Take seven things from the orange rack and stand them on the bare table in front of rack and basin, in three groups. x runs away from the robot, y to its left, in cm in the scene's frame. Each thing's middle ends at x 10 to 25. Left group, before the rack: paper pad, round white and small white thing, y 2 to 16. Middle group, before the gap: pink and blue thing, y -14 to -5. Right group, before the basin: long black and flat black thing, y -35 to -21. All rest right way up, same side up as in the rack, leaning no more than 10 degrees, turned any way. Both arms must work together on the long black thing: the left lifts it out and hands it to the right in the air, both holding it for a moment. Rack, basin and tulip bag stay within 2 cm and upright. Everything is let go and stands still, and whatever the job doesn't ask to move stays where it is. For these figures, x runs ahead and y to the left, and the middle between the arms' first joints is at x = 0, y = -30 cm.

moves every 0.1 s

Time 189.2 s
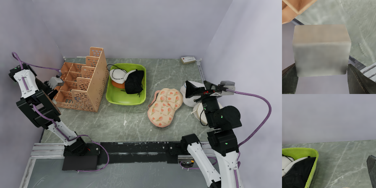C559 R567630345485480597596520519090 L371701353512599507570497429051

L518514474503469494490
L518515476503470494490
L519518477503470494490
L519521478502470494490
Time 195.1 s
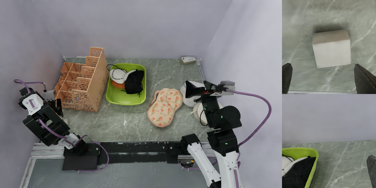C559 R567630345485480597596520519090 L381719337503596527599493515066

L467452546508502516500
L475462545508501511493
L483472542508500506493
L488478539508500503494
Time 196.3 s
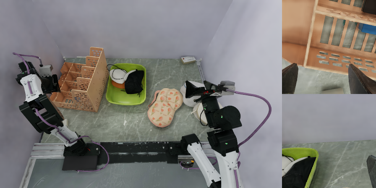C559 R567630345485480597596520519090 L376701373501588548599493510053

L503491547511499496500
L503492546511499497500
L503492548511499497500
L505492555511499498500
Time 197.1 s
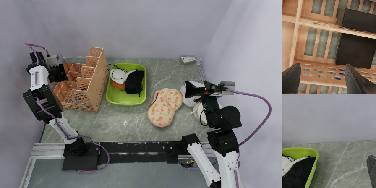C559 R567630345485480597596520519090 L383702396509582557598484508047

L504491548511501504500
L503491548511501505500
L501490548511501507500
L502489555513502509500
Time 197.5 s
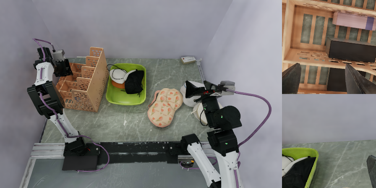C559 R567630345485480597596520519090 L387703406511579561599484503047

L500490547511502509500
L502492546511502509500
L501494547510502510500
L504494553511503511500
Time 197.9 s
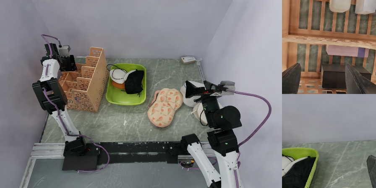C559 R567630345485480597596520519090 L392703420511575565599488496047

L502494545510502510500
L503504539506502507500
L500510532503502506500
L498513532501502505500
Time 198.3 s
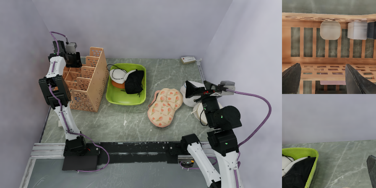C559 R567630345485480597596520519090 L397707430513574566599491491047

L498516525499501504500
L499515516498501504500
L499512509499500504500
L496509507500500504500
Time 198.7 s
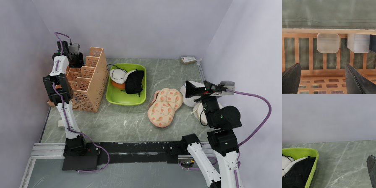C559 R567630345485480597596520519090 L399713434514576563599490490047

L494507507501499504500
L493508507500499504500
L494509508500499503500
L494508508501500503500
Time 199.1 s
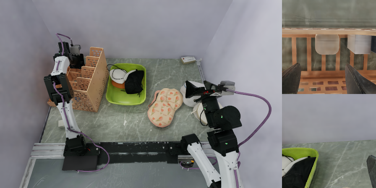C559 R567630345485480597596520519090 L399716434515577562599489490047

L494506509501500504500
L494502508502500504500
L494500508502500504500
L494498508503499504500
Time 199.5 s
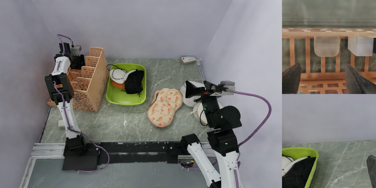C559 R567630345485480597596520519090 L399718434515578561599489490047

L493497508503499504500
L493497508503499504500
L493497508503500504500
L494497507503500504500
L495497507503500503500
L496497505502500502500
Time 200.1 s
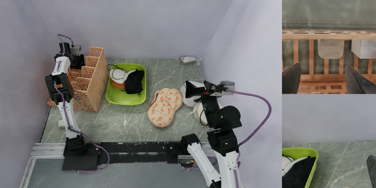C559 R567630345485480597596520519090 L398718435513578561599491490047

L497497504
L498497503
hold
hold
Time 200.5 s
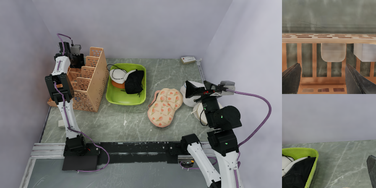C559 R567630345485480597596520519090 L398717436513577563599492490047

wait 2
L507512502
L513524505500501499500
L514532506
L513539503
L509537500
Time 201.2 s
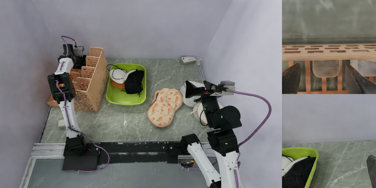C559 R567630345485480597596520519090 L401724439514576563599493487047

L504529499
L502519498
L502512497
L503510496
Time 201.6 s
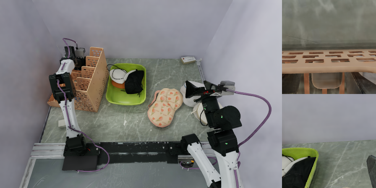C559 R567630345485480597596520519090 L401727440513576564599494487047

L503510494498498498500
L503511493497498498500
L503510493497498498500
L502503497498499499460
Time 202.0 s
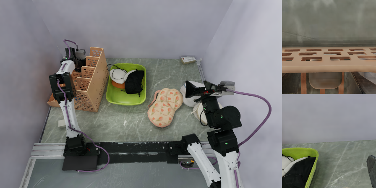C559 R567630345485480597596520519090 L401730439514577563599492488041

L502499499500499499460
L501499500500500500466
L501499499500500500469
L500499499500500500469
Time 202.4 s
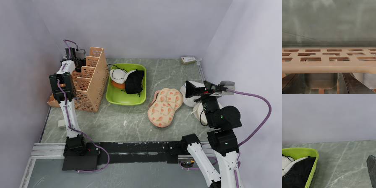C559 R567630345485480597596520519090 L401730439513577563599492489032

L500499499500500500469
L500491497
L499483495
L496465492
L494448489
L491432487
L490417491503501501490
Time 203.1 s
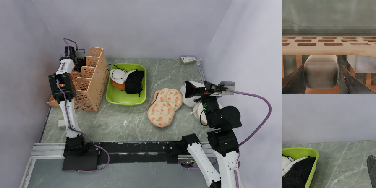C559 R567630345485480597596520519090 L402725436514579559599490489032

L490427495505501501490
L491447494504501501490
L493469492
L495481493
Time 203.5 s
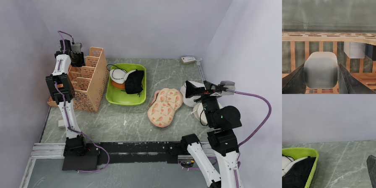C559 R567630345485480597596520519090 L401714435513578561599491490032

L495481496
L495480498503502501490
L495479500504502500490
L497480502504501500490
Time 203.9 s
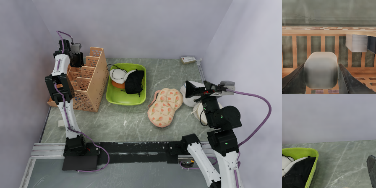C559 R567630345485480597596520519090 L399712434513579560599491490032

L499483503504501500490
L502489502
L503497501
L502503500
